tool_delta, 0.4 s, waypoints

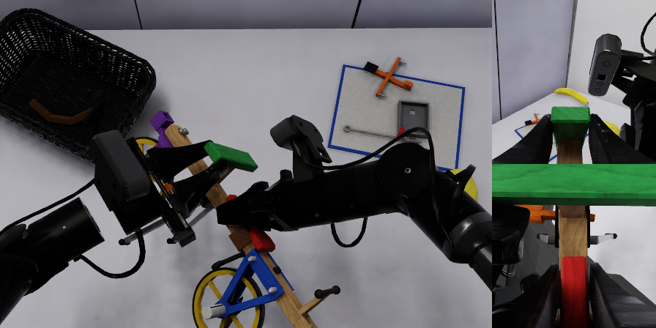R -17 682 236, -87 49 1, 47 85 25, 20. L -42 638 286, 84 2 54, 54 -8 -84, 26. Camera 931, 0 92 40, 100 0 0

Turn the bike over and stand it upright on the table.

R500500500500500500507 L500500500500500500474
